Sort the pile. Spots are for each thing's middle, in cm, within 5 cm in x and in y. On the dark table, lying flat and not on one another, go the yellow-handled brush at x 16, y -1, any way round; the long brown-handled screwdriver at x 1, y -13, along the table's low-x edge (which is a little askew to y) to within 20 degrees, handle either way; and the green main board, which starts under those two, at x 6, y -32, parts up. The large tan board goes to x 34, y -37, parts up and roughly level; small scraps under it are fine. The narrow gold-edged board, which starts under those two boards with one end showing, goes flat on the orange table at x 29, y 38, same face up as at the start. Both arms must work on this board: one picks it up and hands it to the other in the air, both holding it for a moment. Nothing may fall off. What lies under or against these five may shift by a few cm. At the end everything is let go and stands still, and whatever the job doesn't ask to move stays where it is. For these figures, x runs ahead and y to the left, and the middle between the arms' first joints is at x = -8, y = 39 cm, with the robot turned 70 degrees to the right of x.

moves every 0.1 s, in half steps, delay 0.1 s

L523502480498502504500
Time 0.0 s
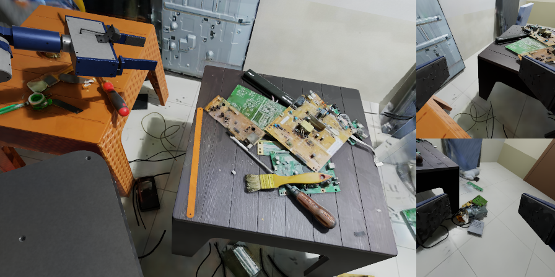C556 R549615210584539538550470419087e427595137 L467614390585537538541499409087e337598332

L543510460496504509500
L568508439496508514491
L584510422495510515491
L594508416495510515491
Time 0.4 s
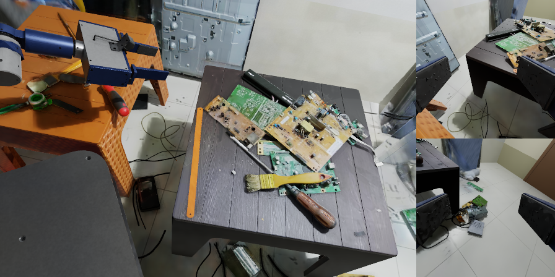C556 R549614210584539538550470419087e427594137 L478615380583544533537501407081e349603331

L597508413494510517493
L599506414494510517491
L599506414494510517493
L598506411494510517491
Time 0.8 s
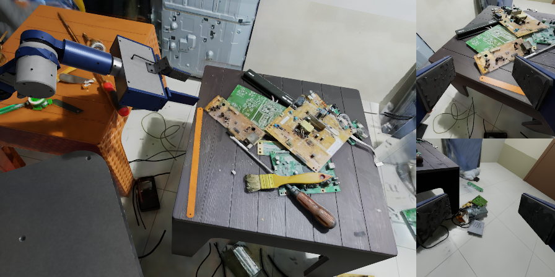C556 R549614210584539538550470419087e427594137 L498618362579556525529502404069e375609327

L596504410494510517493
L596506410494510517491
L598506411494512517493
L598504411494512517491e610456485
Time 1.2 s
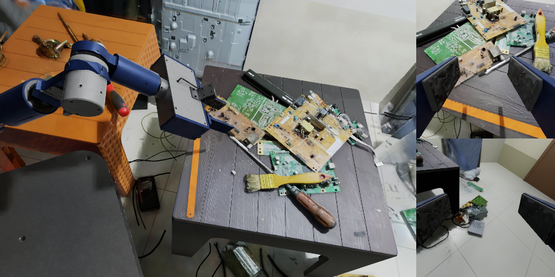C556 R549615210584539538550470419087e427594137 L518620343573566517520503402058e400605322

L596504410494510517493
L590504414495510515492
L586502419495510515494
Re500500500 L550500455496506509494e557460504
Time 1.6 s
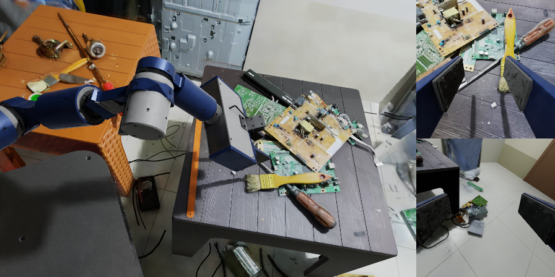C556 R549615210584539538550470419087e427594137 L537622325565575509512502401047e420595319

Re500500500 L516494485e521492521
Re500500500 Le507504528
L515504483497502505500
L533506467498502508500
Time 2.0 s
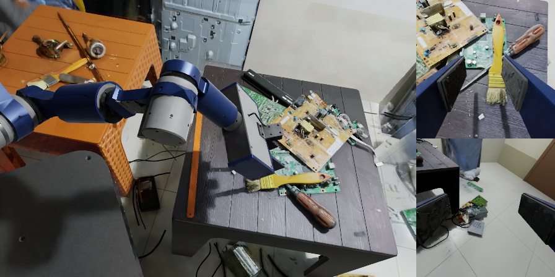C556 R549615210584539538550470419087e427594137 L542622321563577507510501401043e427591322

L524500476
L506498492
hold
hold
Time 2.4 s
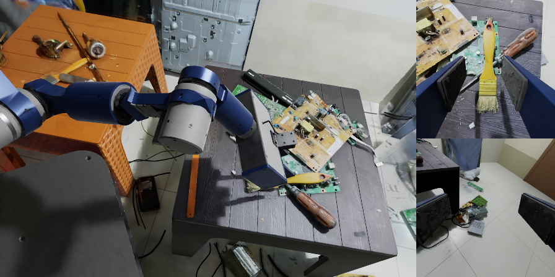C556 R549615210584539538550470419087e427594137 L547621317562578506509501400043e432587321

hold
L484524492499502502500
L470546488
L470564488498502504505
L476568489498502504505
L489554495
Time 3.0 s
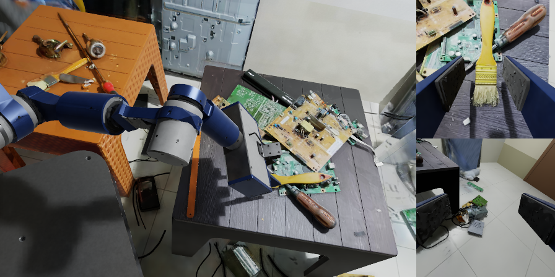C556 R549615210584539538550470419087e427594137 L542630316561579505508500400045e427591321

L500542500
L504520502
L500506500
L498500499498500499460
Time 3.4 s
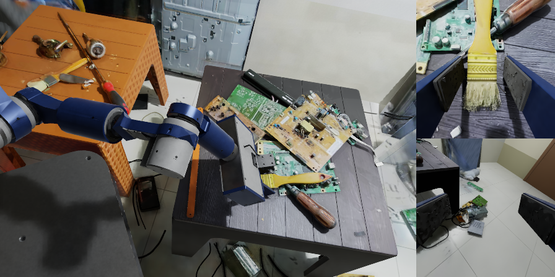C556 R549615210584539538550470419087e427594137 L541638314561579504507500400047e425593322

L500500500498500499460
L500502500500500500466
L500500500500500500466
L498500499500500500466
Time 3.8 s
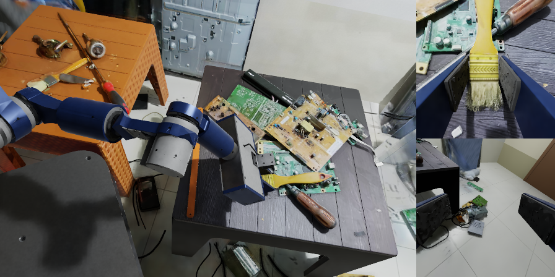C556 R549615210584539538550470419087e427594137 L541638315561579504507499400035e425593322

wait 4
R508504526499504511500 L500474500
R516506551499506522500 L499446502500504500490
R529502581500512533500 L484440515502528501490
R533506601500516542500 L469446523503548503490
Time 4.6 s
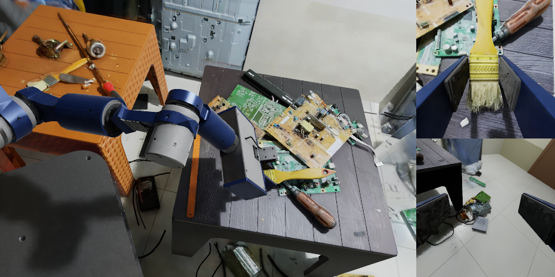C556 R551617217580549534551475418087e435602152 L540631315561579501502500400035e426593324

R536500618506520545500 L461470533504556506490
R535504620509524548500 L461486533505560504490
R529500623514532546494 L459496536505560504490
R525500622516536542494 L461498537504558506490
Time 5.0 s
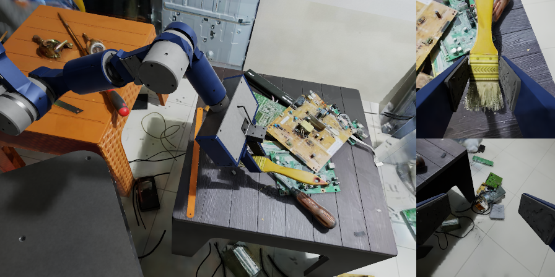C556 R559619239564573524541494409085e458607197 L532626321554582479460503408035e427594338

R520504615517538541492 L461498537504558506490
R519504608518542537494 L460496534505560504490
R515504602520544533492 L459496536505560504490
R511504595521546532494 L461496537504560506490
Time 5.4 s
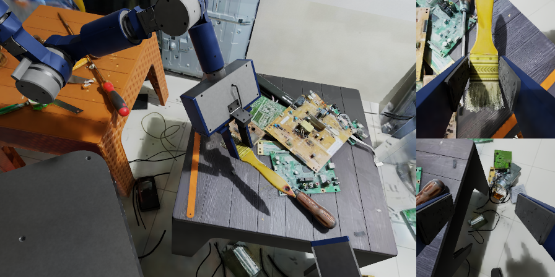C556 R563621262546587518510515402075e470590227 L523626328537585461424503435035e431590355

R509504590520548529492 L461500537504558506490
R507502585521548527493 L462504535504558506490
R505502579520548524491 L469524530503546503490
R504504577520550523493 L478538523501536503490
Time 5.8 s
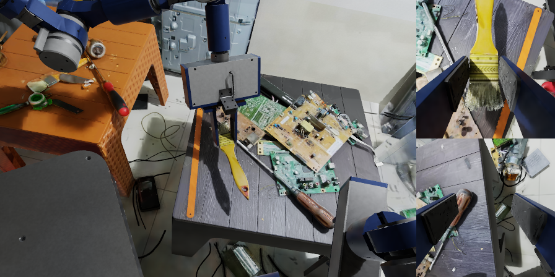C556 R565623280533593517469528409065e477574241 L515627335514587453404501473035e436581367

R504502572519546520491 L485544513501520503490
R505502566518544519493 L497540505
R503502550513534515494 L500540500
R504500535508522510500 L498538499
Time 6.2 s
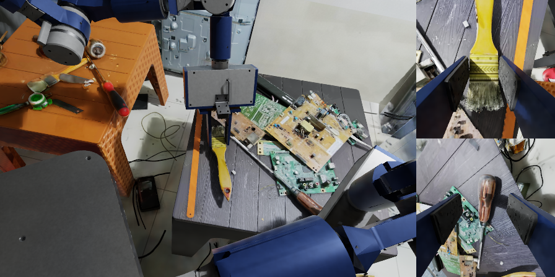C556 R565624295525595521437532430055e484563245 L513636338507588452401500485035e437579369

R501500516504512506500 L498522499
R501498503 L500506500
hold
hold
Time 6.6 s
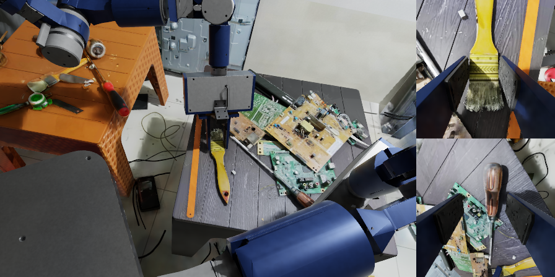C556 R565624298523595521430531435053e487560246 L512640338507588452401500485035e437580369

hold
R499524506 L500502500500500500517
R499546511499502497500 L500500500500500500517
R498556508 L500500500500500500511
R501556507500502500500
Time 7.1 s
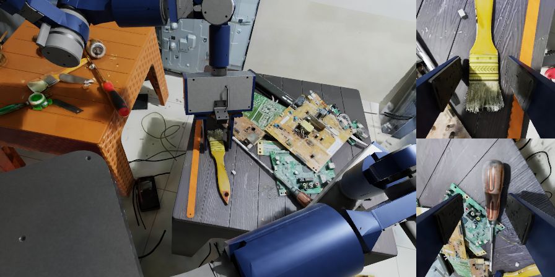C556 R566629300524595521430532436052e487561245 L512640338507588452401500485052e437580369

R503546503 L502470501
R502534501 L502440501500498500500
R502518501 L526430505497474492500
R500506500 L547432508495452487500
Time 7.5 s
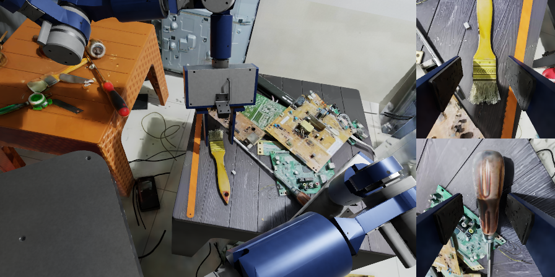C556 R566638300525595521430532436052e489563243 L514632338510587452402501482052e437580368

R500500500500500500460 L557458511493442486500
R500500500500500500460 L560482512492440483500
R500500500500500500469 L559494512492440483500
R500500500500500500470 L559496510491438485500
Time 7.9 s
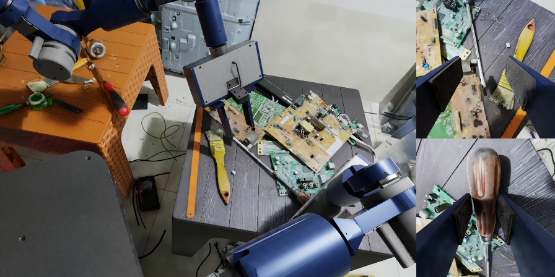C556 R566638300524595520430532436031e489563243 L526624340539582459419509442052e431588364

R500500500500500500470 L558498509491438485500
L557498511494440484500
L559498512494440484500
L559496512492438483500
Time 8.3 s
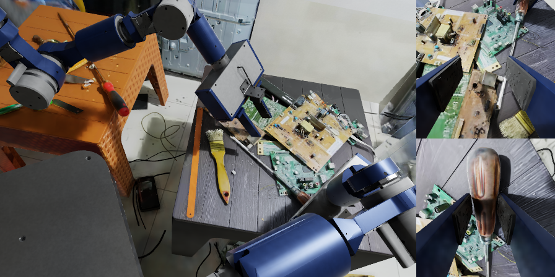C556 R566638300524595520430532436031e489563243 L539623344563574479456512411052e426595350

L558496509492438483500
L558496509493440486500
L559494510493440486500
L559492510494440484500
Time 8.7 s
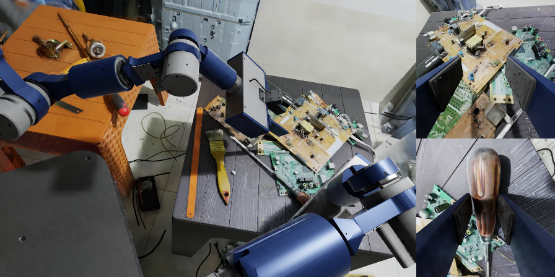C556 R566638300524595520430532436031e489563243 L551622346575566508502509400052e426594331

L555492510494444484500
L553490509496446485500
L541490506498460490500
L531488505500472491500
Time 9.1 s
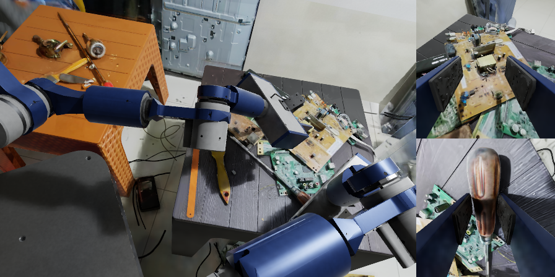C556 R566638300524595520430532436031e489563243 L562621348573559535543502410051e434584321

L517492506500486496500
L505496503
hold
hold
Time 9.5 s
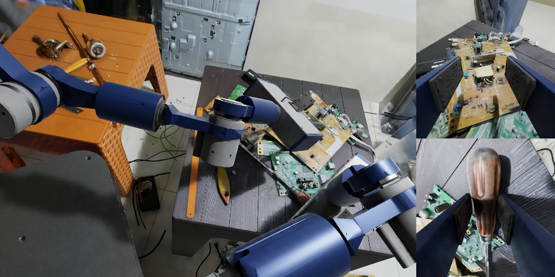C556 R566638300524595520430532436031e489563243 L566620349571557542551500414051e439579321

R501472498
R502444496500496500490
R511444485499472497490
R516456474499450497490
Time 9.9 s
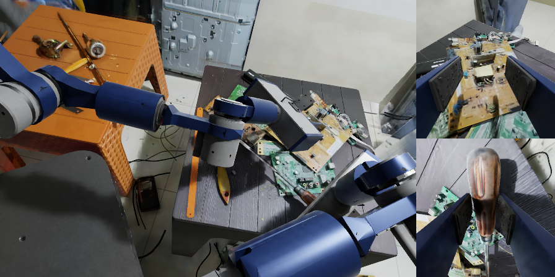C556 R566632299523595521433531432031e489562243 L566620349571557542551500414051e439579321

R521476468499444497490
R522490466499442497490
R520508465498444499490
R520518467498450499490
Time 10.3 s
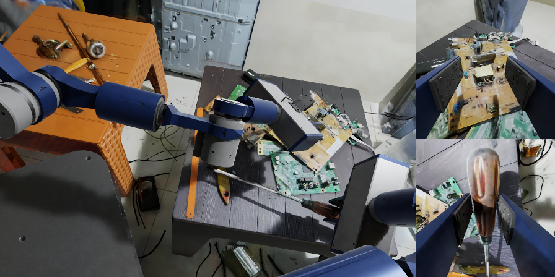C556 R569627294516595527464531412031e494563240 L566620349571557542551500414051e439579321

R515530478500466500490
R509540486500482500490
R503540493500492500490
R501536498
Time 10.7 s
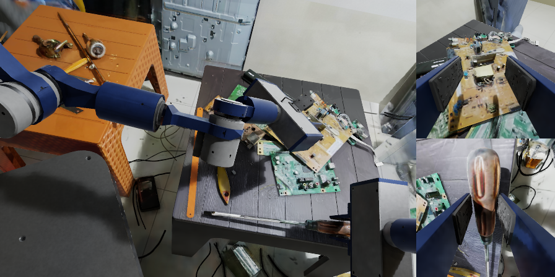C556 R573635288509595529489530405031e503564233 L566620349571557542551500414051e439579321

R500520500
R501506498
hold
hold
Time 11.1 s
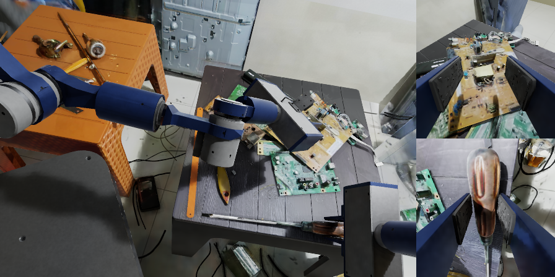C556 R572638289508595530490531405031e503565233 L566620349571557542551500414051e439579321

hold
R500500500500500500520 L510516507
R500500500500500500520 L521530512
R500500500500500500513 L524536515
L522538515
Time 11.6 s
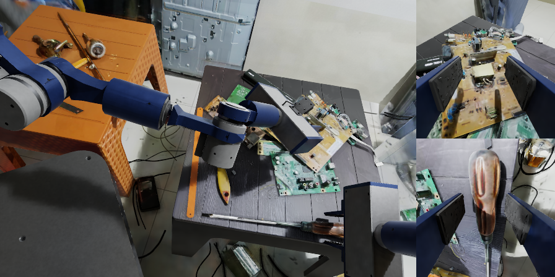C556 R572638289508595530490531405050e503565233 L568625350571558541551500414051e442576325

L513532510
L509524509
R497478492 L505512504
R496452485499500497500
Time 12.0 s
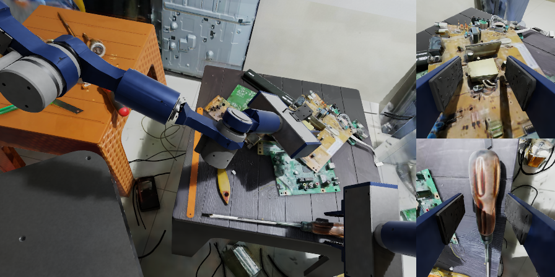C556 R572637288508595530490531405050e502565233 L570632351571558541551499414051e446572330

R492438488496490480500 L500498500500498500460
R486436491493480464500 L500500500500498500460
R481450498490476454494 L502498501500500500463
R480464504490476451494 L500498500500500500463
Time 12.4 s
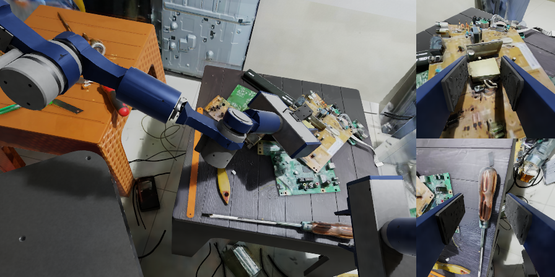C556 R572624285523593528504527404048e491572235 L571632352570558542551500414038e447571331

R482474505490478454495 L500500500500500500463
R485478504489478457500
R488486503491482467500
R492490503495488478500
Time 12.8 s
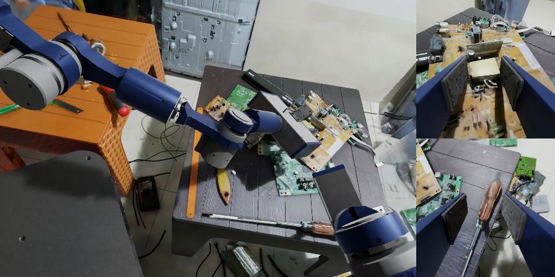C556 R568618287548584527528515405043e476583233 L571632352570558542551500414038e447571331

R495496502498494490500
hold
hold
hold
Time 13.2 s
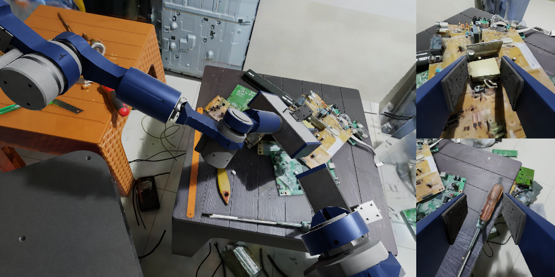C556 R567617287552580528532511406043e472586231 L571632352570558542551500414038e447571331

L500476500
L499452502
L504452526496502500490
L506462549493506501490
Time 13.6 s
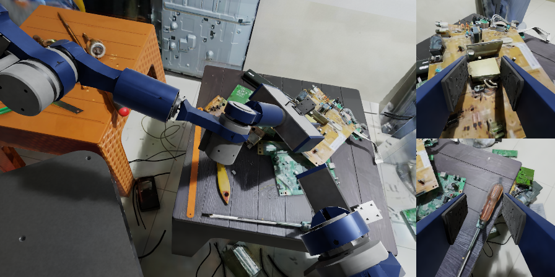C556 R567617287552580528532511406043e472586231 L571626353570558541551500414038e445573329

L509478570491508500490
L511494580488510501490
L513496585488510501490
L513494585489510499490
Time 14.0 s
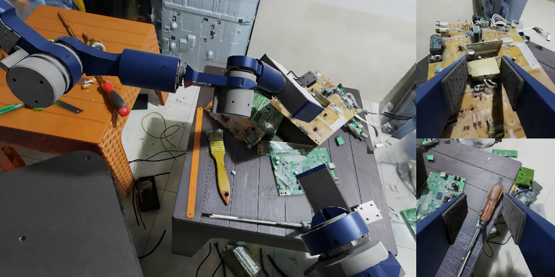C556 R567617287552580528532511406043e472586231 L572623368572562532545495411038e445574335

L512506574491510500490
L509520561493508501490
L506526536
L503528517
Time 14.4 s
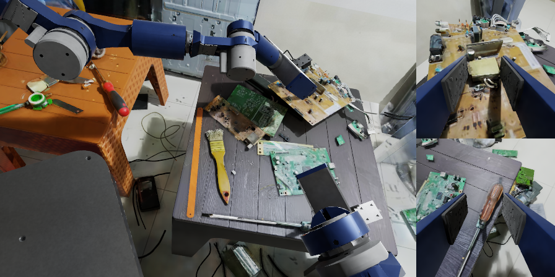C556 R567617287552580528532511406043e472586231 L574626381573564524539490408038e447572346

L503530503
L502528501
L502514501
hold
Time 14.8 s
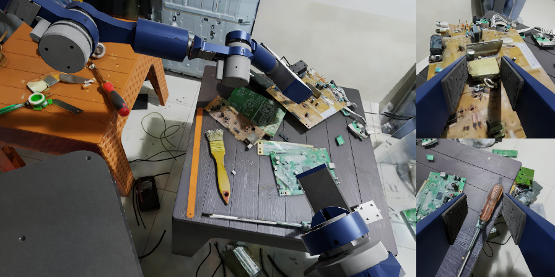C556 R567617287552580528532511406043e472586231 L575632382573564524539490408038e448570349

hold
hold
L500500500500500500514
L500500500500500500513
L500500500500500500508
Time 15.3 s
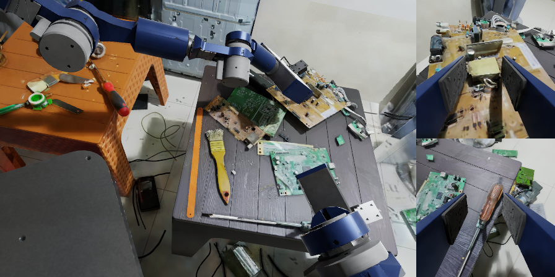C556 R567617287552580528532511406043e472586231 L575632382573564524539490408041e448570349

hold
hold
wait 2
L480482500
L461466499
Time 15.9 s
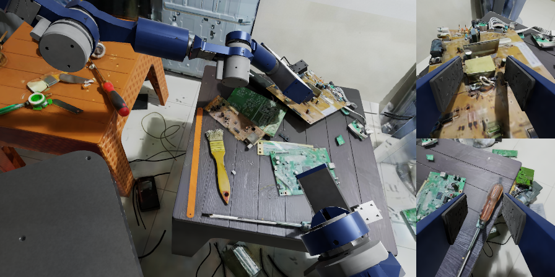C556 R567617287552580528532511406043e472586231 L575631382573564524539490408051e448570349

L434484505506508496485
L415496516516518494485
L424512518513516495485
L444514516511512496490
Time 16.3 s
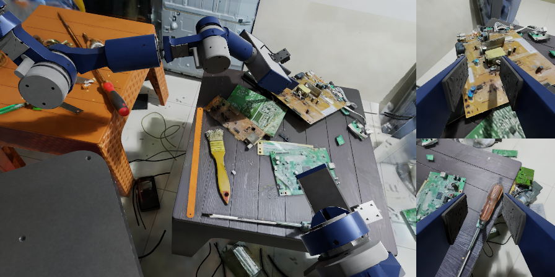C556 R567617287552580528532511406043e472586231 L561625385577559523530497405035e435587343

L472510507505506498500
L493506501
hold
hold
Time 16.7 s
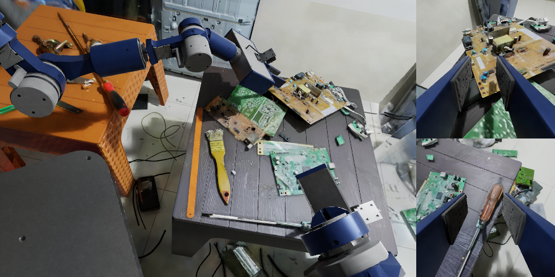C556 R567617287552580528532511406043e472586231 L556627387579557522527500404028e428593344

hold
L502512501499504502500
L504522502501506503500
L503522503
L501520503
L499518502
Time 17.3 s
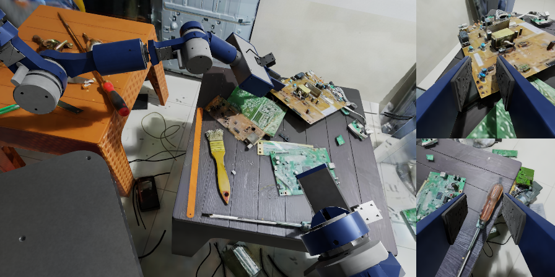C556 R567617287552580528532511406043e472586231 L556630387579558520524500403028e428593346

L500518500
L500510500
hold
L500500500500502500472
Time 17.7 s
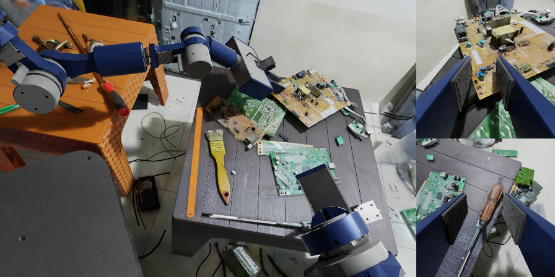C556 R567617287552580528532511406043e472586231 L557632387580557520524500403028e428593346

L500502500500502500472
L499502502500500500493
L498500499500500500494
L500500500500500500494
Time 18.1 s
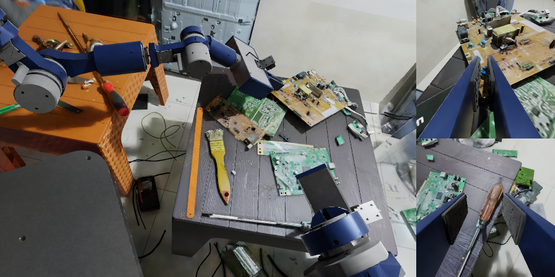C556 R567617287552580528532511406043e472586231 L557632387580557519523500403007e428593347

hold
hold
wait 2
R497508521499502497500 L511496501
R494514541499502493500 L523490502
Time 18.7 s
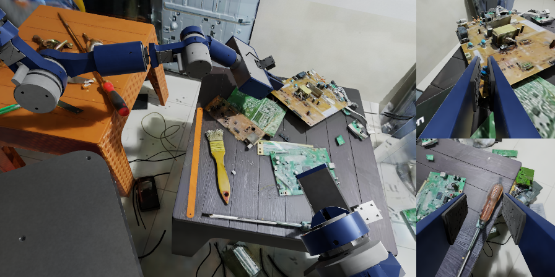C556 R567617287552580528532511406043e472586231 L557632387580557519523500403007e428593346

R489522567500502491500 L536494503501500498494
R487526585498504490500 L544496505500500496494
R488526587497502488500 L548496507
R490522584499502488500 L546498506502498496493
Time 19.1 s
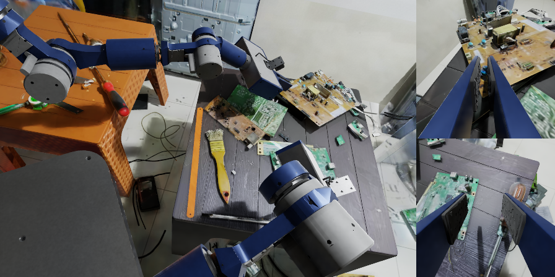C556 R565623302559577525530508405043e470583235 L565633388580557519523500403008e434587349

R491518562499502493500 L548496507
R494510546499500493500 L548496505502500496494
R498504523 L539498507
R499500506 L529504504
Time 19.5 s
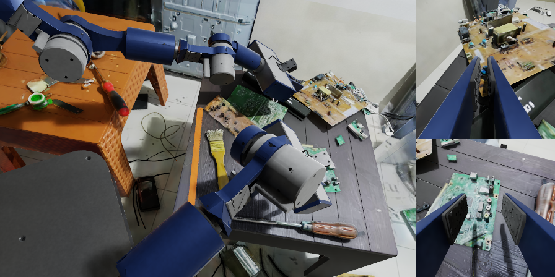C556 R564626313564573524529506404043e471578239 L573634389580556520524500403007e442578352

L516508503
L505510503
L500508500
L502502501
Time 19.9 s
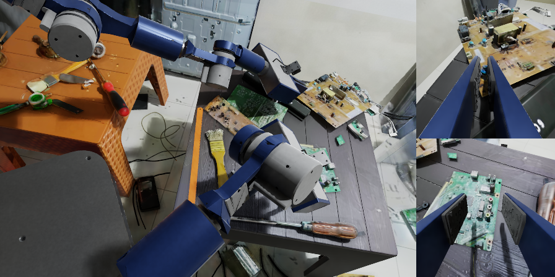C556 R564627314564573524529505405043e471578239 L576636389581555520524500403007e447570356

hold
hold
hold
hold
